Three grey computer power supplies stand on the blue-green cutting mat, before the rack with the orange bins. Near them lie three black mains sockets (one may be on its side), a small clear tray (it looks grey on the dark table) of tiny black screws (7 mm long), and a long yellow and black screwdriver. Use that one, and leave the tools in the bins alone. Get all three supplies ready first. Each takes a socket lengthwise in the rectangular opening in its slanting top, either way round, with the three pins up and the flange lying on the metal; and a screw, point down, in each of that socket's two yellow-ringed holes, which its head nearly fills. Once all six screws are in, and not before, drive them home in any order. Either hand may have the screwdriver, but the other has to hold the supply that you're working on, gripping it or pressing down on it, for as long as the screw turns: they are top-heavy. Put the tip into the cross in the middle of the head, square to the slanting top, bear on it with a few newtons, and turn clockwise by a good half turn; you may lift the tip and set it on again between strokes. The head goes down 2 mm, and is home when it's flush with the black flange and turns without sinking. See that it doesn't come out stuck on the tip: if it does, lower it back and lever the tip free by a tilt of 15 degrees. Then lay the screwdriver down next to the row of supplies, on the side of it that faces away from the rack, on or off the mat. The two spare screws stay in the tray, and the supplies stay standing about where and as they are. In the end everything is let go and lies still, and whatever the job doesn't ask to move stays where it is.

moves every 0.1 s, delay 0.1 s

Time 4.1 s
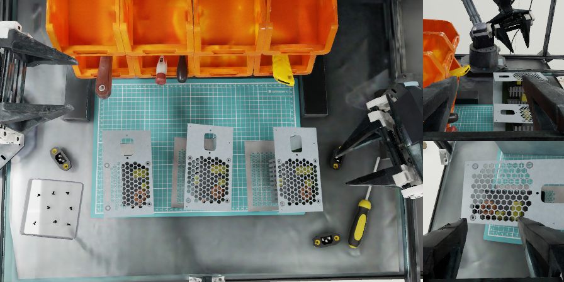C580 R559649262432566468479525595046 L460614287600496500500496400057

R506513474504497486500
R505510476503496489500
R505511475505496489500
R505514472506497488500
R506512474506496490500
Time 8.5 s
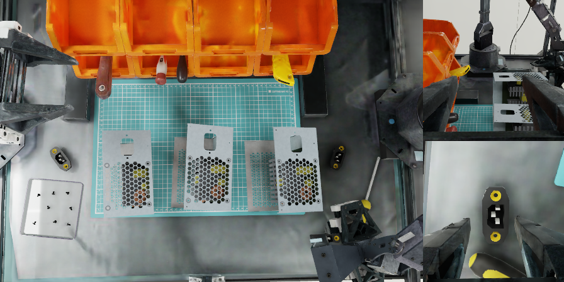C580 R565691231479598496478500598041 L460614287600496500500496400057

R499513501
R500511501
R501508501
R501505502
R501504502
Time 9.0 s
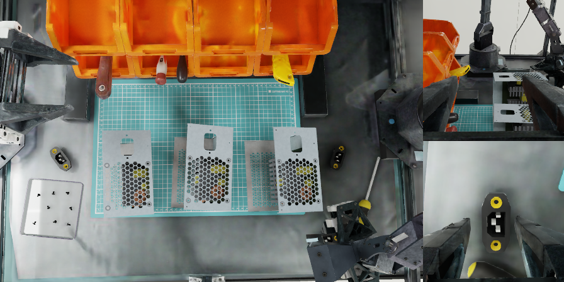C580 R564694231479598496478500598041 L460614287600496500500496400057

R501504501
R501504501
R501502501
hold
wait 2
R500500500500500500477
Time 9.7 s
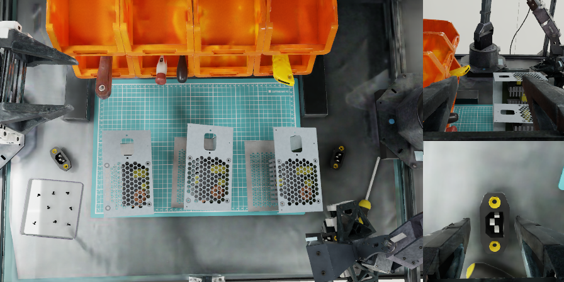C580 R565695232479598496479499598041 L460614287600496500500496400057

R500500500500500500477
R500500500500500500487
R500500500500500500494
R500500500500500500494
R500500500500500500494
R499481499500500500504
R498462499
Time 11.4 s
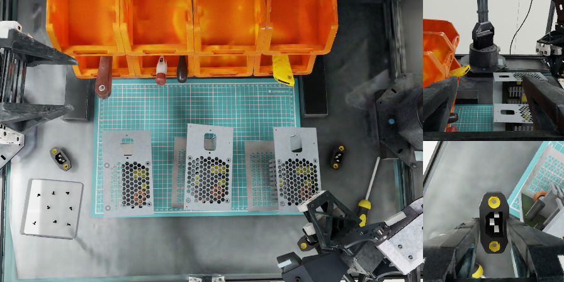C580 R545660237485599492443497582024 L460614287600496500500496400057

R467464518497480504500
R468466519497480505500
R478475512497487504500
R477479513498487504500
R474480516498483505500
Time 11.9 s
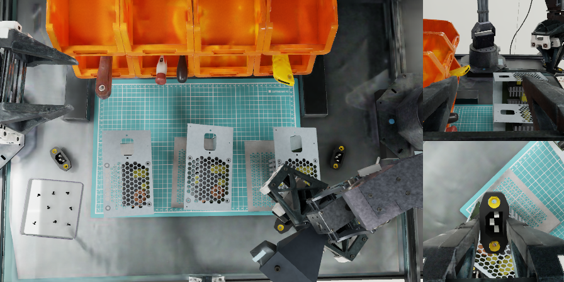C580 R534651245484598488424496565024 L460614287600496500500496400057

R479484513498487504500
R476487517499488504500
R473487519500484505500
R478489514499487505500
R476490519499488505500
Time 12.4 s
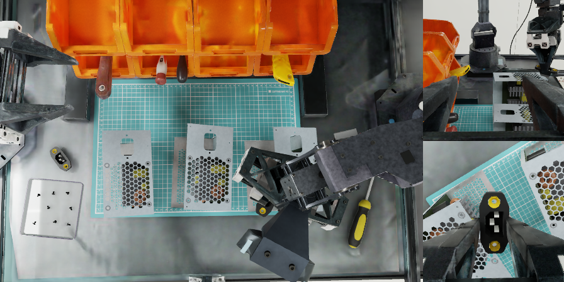C580 R524647255483597484411491544024 L460614287600496500500496400057

R474492521500485506500
R476492518500487505500
R475493523500488506500
R475494525500485506500
R477494523500487506500
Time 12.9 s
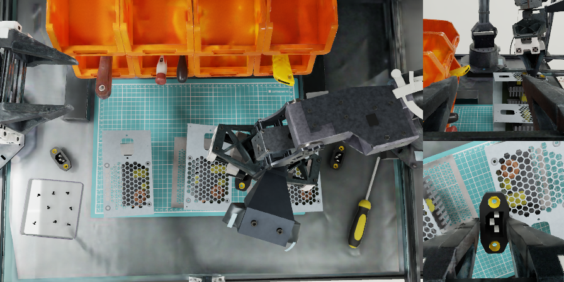C580 R516648264481597483404486525024 L460614287600496500500496400057

R477496525500489506500
R479497522500488506500
R481498520500489506500
R484496517499492506500
R489500508499495505500
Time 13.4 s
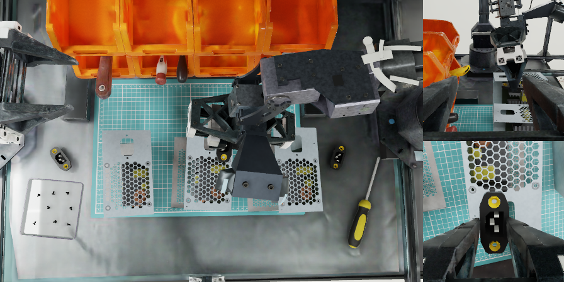C580 R507650276479596481402480506024 L460614287600496500500496400057

R492503503499497504500
R495505499499498503500
R498506498
R498506499
R498505499499498501500
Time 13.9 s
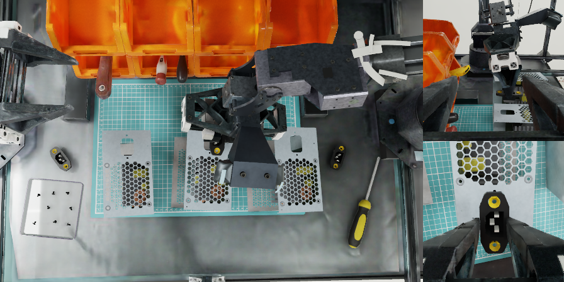C580 R505652277476595481403477504024 L460614287600496500500496400057

R498505499
R498505500
R499503499
hold
R499498498
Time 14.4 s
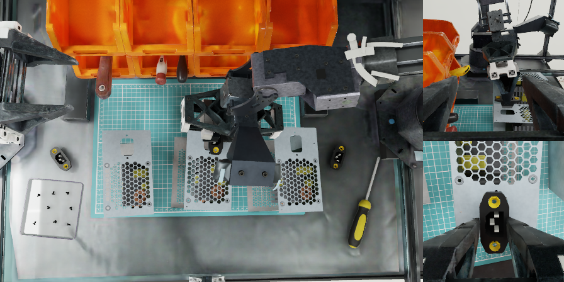C580 R505656278476595481403477503024 L460614287600496500500496400057

R499497498
R499497498
R499497499
R499498499
R500497499
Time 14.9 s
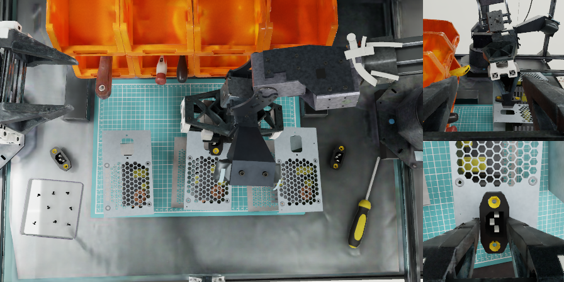C580 R505656278476595480403477503024 L460614287600496500500496400057

R499498500
R499498500
R500498500
R500498500
R500498500
R500498500
R499498500
R500498500
R500498500
R500498500
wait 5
R497505500
R496509500
R497512501500501500500
R498514500
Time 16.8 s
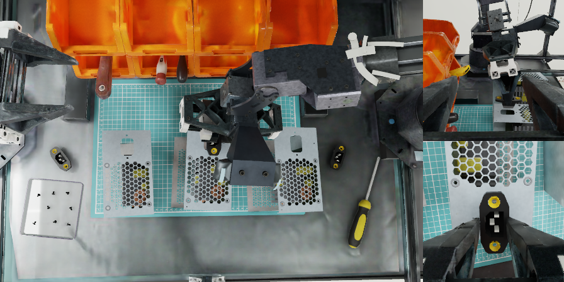C580 R504655277474595480403474503024 L460614287600496500500496400057

R499518501
R501518500
R501519500
R501518500
R501518500
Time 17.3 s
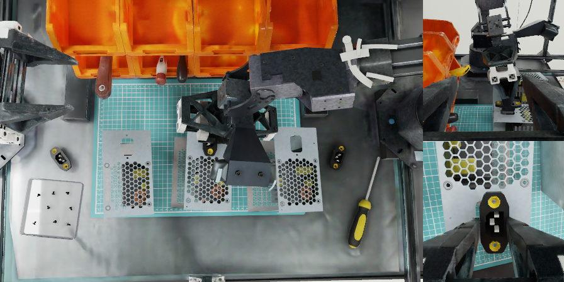C580 R502657278473594480404473503024 L460614287600496500500496400057

R502515501
R503515500
R503515500
R503515500
R503515500500500497500
R503515500500500497500
R503514501500500497500
R503515500500500497500
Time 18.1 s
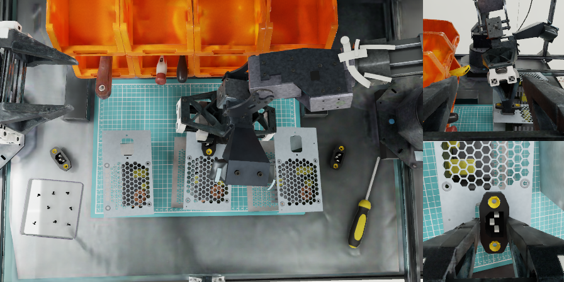C580 R502658278472594480404472504024 L460614287600496500500496400057

R503500500500500497500
R503484500500500497500
R502485499501500497500
R500491500
R500497500
hold
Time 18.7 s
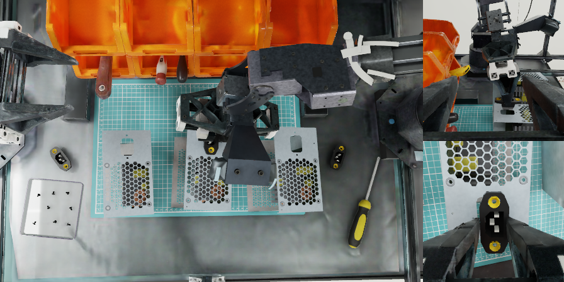C580 R503655278475595480403475503024 L460614287600496500500496400057

hold
hold
hold
hold
hold
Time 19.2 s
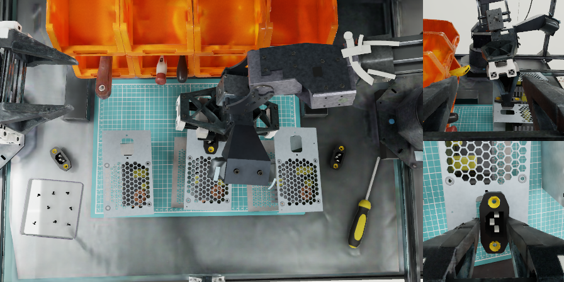C580 R503654278475595481403475504024 L460614287600496500500496400057

R501506499
R502512498
R503514498
R504515498
R504516497
R503515497
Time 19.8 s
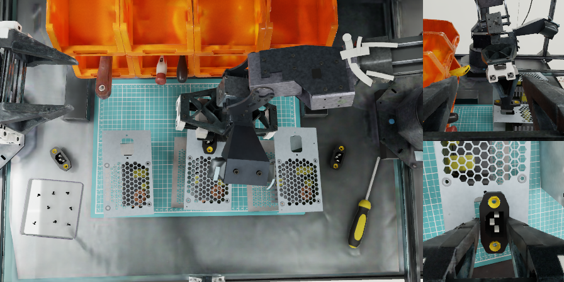C580 R502656278473594481404473505024 L460614287600496500500496400057

R503516498
R503518497499498498500
R502519498500498497500
R503517498500499497500
R503515499500499497500
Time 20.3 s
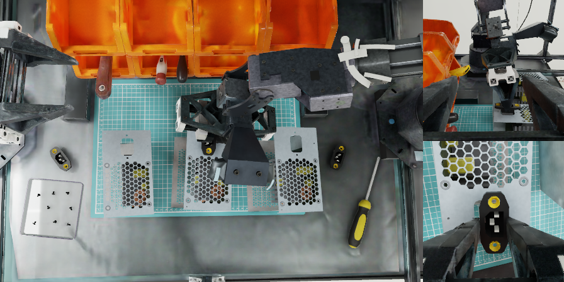C580 R502658278472594480404472504024 L460614287600496500500496400057

R503516498500499497500
R504515499500499497500
R504516499500499496500
R504516500500499496500
R504516499500499496500
R504516499500499496500
R504500500500499496500
R503485499500499496500
R501486499
R500494500
hold
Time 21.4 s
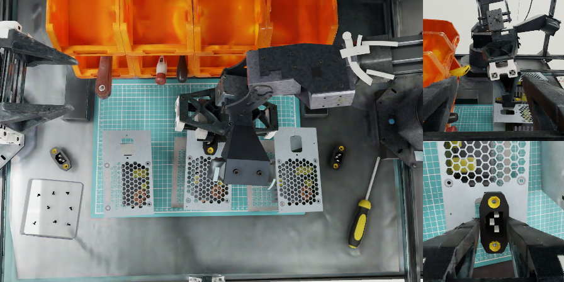C580 R503654278475595480403475503024 L460614287600496500500496400057

hold
hold
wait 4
R502507500
R503512499
R504513499
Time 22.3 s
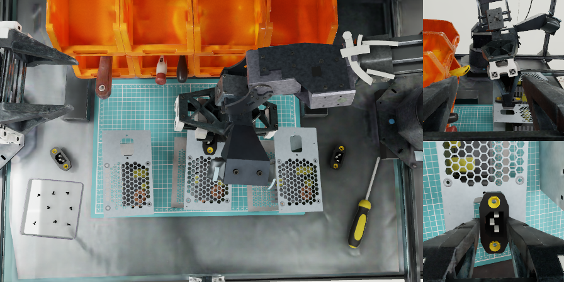C580 R502654278475595480403475503024 L460614287600496500500496400057

R504514499
R504514499
R503514499
R503515500
R502515499
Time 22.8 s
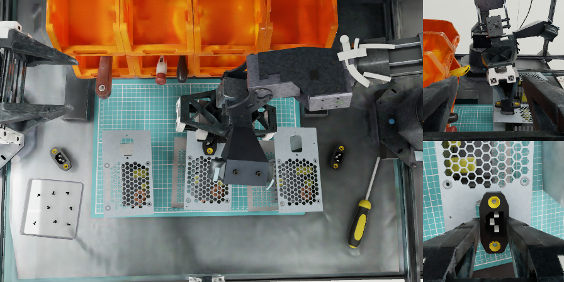C580 R502658278474594480404474504024 L460614287600496500500496400057

R502516499
R502515499
R503515499
R504515499
R504515499
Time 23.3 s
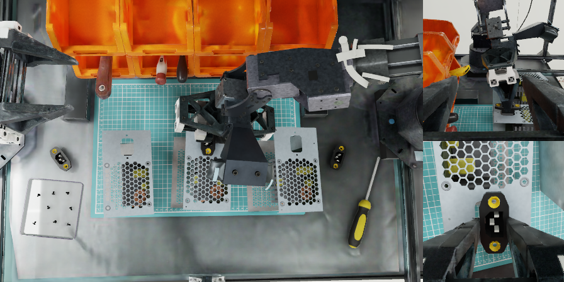C580 R502658278472594480404473504024 L460614287600496500500496400057

R504515499
R504515499
R504515499
R504515499
R504515499
R505515499
R505515499
R504500499
R503485500
R503486500
R500491500
R500497500
R500498500
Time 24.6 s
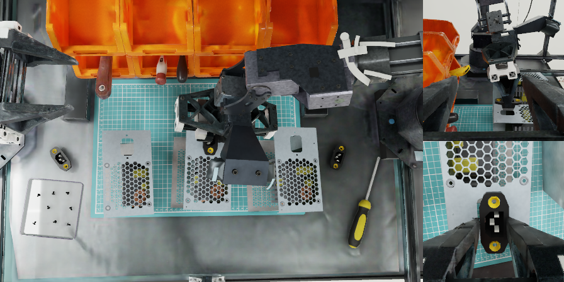C580 R502655278476595480403476503024 L460614287600496500500496400057

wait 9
R502501500
R503504500
R504507500500500501500
R504511500
R504511499
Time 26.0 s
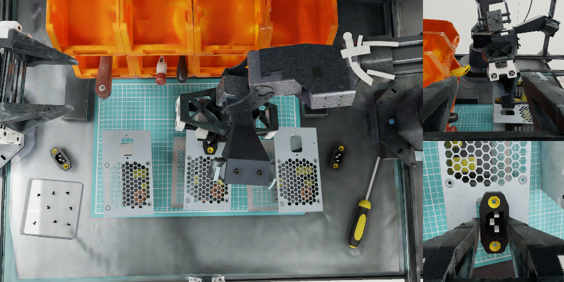C580 R503655278474595480403474504024 L460614287600496500500496400057

R503509499
R503507499
R503506499
R503506499
R504506499
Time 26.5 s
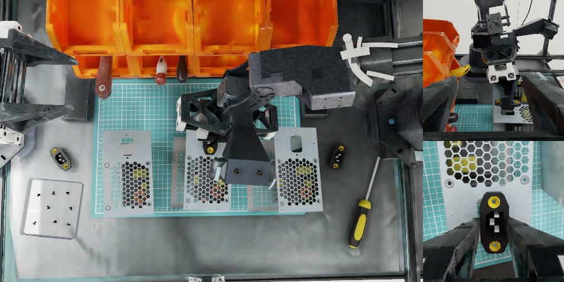C580 R503656278473594480404474504024 L460614287600496500500496400057

R503505499
R502504499
R501502499
hold
hold
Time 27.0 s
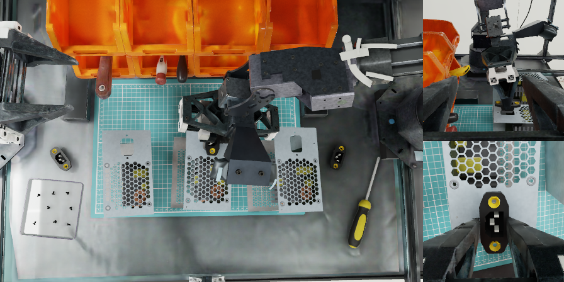C580 R503658278474595480403475504024 L460614287600496500500496400057

hold
R500502499
R500503499
R499505499
R499506499
R499507499
R499508499
R499509499
R498509500
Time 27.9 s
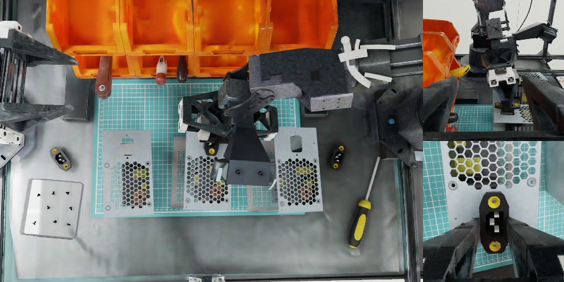C580 R503659278474594480404474504024 L460614287600496500500496400057

R498510499
R498509499
R498508499
R499506499
R499505500
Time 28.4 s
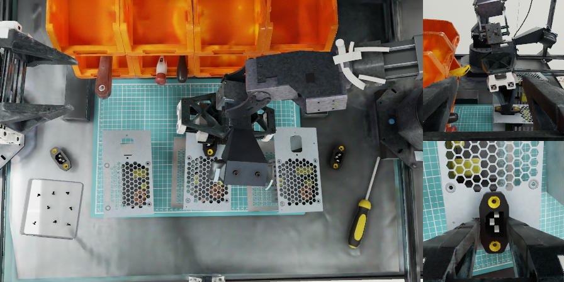C580 R502661278474594480404474504024 L460614287600496500500496400057

R499504500
R499504500
R500502499
hold
hold
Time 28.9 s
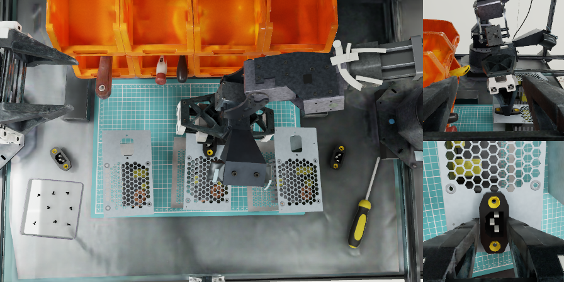C580 R502662278474595480403475504024 L460614287600496500500496400057

R500501500501500500516
R500501500501500500516
R500501500501499500512
R501501499
R501502499
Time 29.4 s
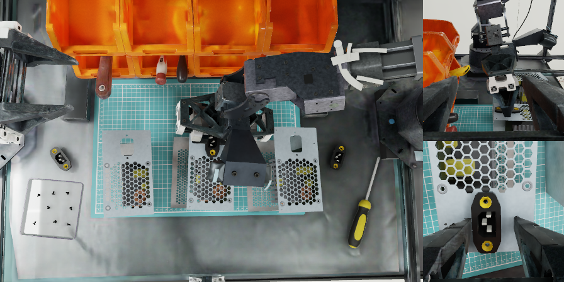C580 R502661278473594480404474503039 L460614287600496500500496400057

R501502500
R501502500
R503497500
R504493499500500499500
R506483499
R506472499
R503473500
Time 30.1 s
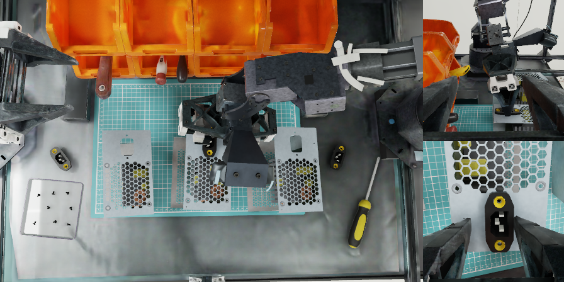C580 R504661277476595480403476503039 L460614287600496500500496400057

R500480500
R498487501
R498489501
R498489500
R498488501
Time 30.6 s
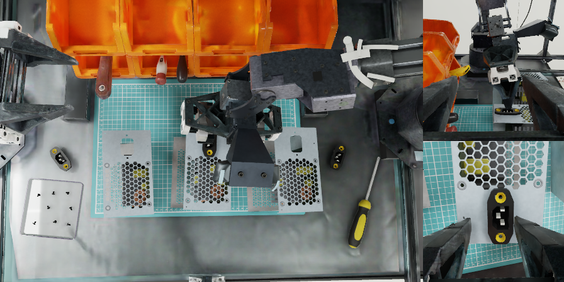C580 R505657277476595480403476503039 L460614287600496500500496400057

R498491500
R499496501
R499498501
hold
hold
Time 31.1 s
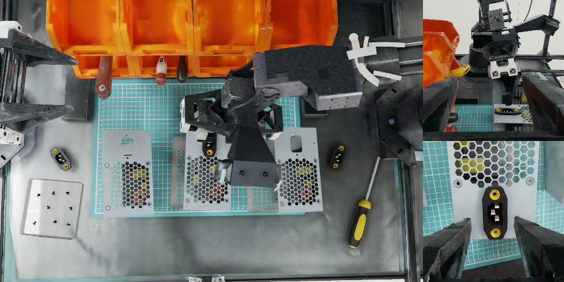C580 R504655277475595480403475503039 L460614287600496500500496400057

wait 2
R504483497500500500507
R509466495500501499507
R522468489500502499500
R531478484500503499500
R537488482500503498500
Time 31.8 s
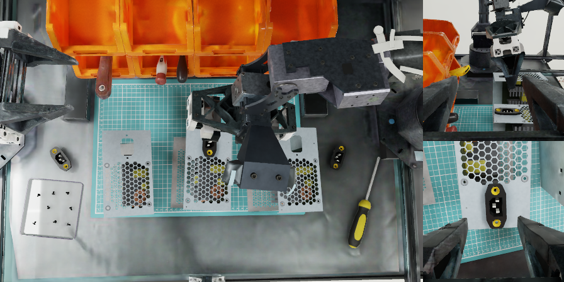C580 R510644275473594481404474507046 L460614287600496500500496400057

R529498488500501497500
R530503491500502496500
R535506492500503496500
R542504488500504496500
R531505490500502497500
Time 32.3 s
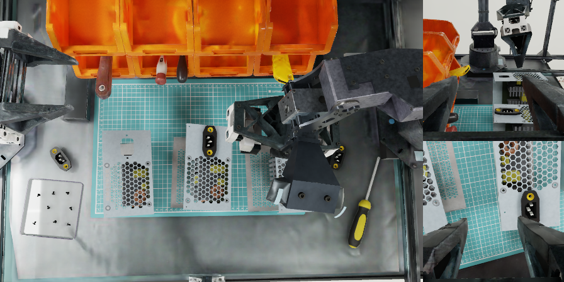C580 R522641270474595481404476511046 L460614287600496500500496400057

R532508493501502497500
R536511495501503496500
R542511494501504496500
R531510495501502496500
R532513498501502496500
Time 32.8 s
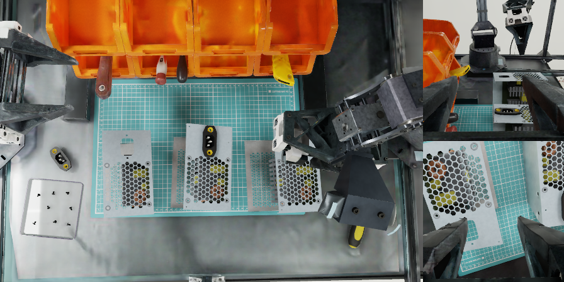C580 R538640266474595482404477516046 L460614287600496500500496400057

R536516499501503496500
R542517499501504496500
R531515499501503496500
R529520501501503496500
R532525503501504496500
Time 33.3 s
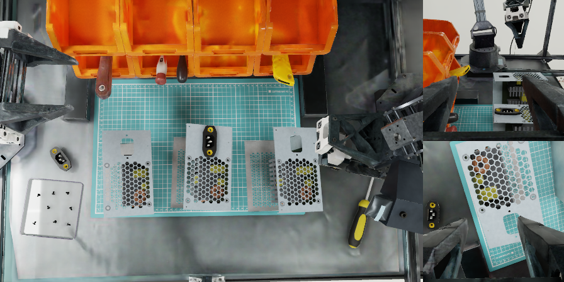C580 R552643266475595483405479522046 L460614287600496500500496400057

R537529503501504496500
R528524502502502496500
R523530502502502496500
R522538503502503496500
R525544504502504497500
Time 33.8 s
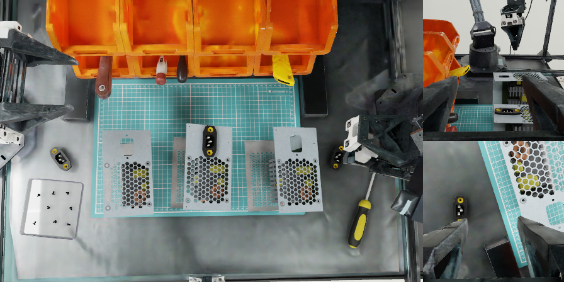C580 R564651266475595483406480528046 L460614287600496500500496400057

R518534503502502497500
R513537503502501496500
R509544503502502496500
R509551503502502496500
R508540502502501496500
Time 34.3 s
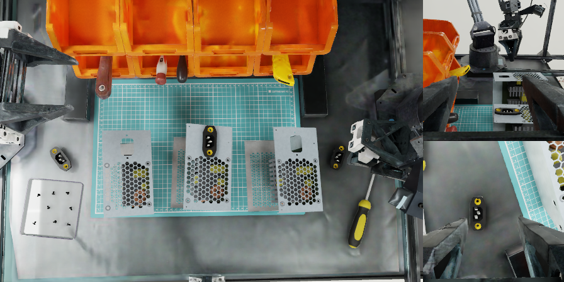C580 R569665267474595483407480533046 L460614287600496500500496400057

R509540506502501496500
R509541510502501496500
R509541512502501496500
R508535512503501495500
R507528513503501495500
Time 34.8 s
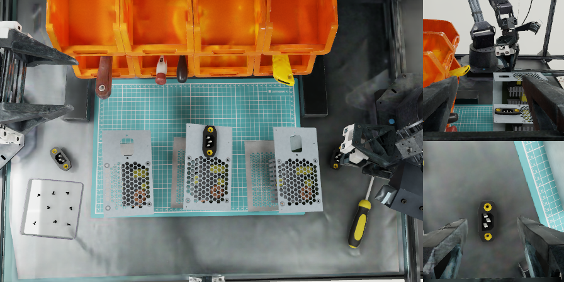C580 R571677269474595483408481534046 L460614287600496500500496400057

R506524515503500496500
R506522516502500496500
R506520514502501496500
R507519512502501495500
R507518511502500495500
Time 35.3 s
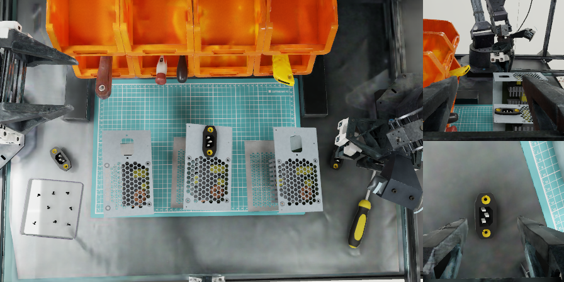C580 R571681272474595484408480533046 L460614287600496500500496400057

R507517511502500495500
R508517512502501495500
R508516510502501496500
R508514507502501496500
R508513505502500495500
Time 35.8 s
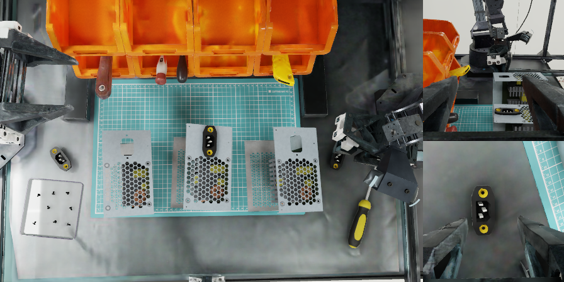C580 R571683275473595484408480534046 L460614287600496500500496400057

R508512505502500495500
R508512505502500495500
R508511505502500495500
R506508504502500496500
R504505502
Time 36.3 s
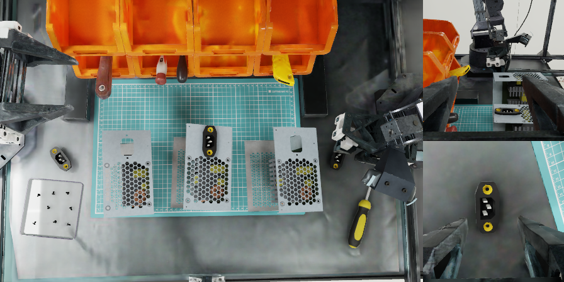C580 R572685276476596485407482534046 L460614287600496500500496400057

R503503501
R502501501
R501501500
hold
hold
hold
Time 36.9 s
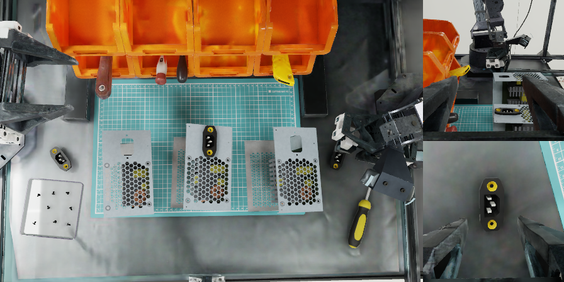C580 R573686276478596486407484534046 L460614287600496500500496400057

hold
R499507499500500500494
R498512498500500500494
R498515497
R499513497
R498510497
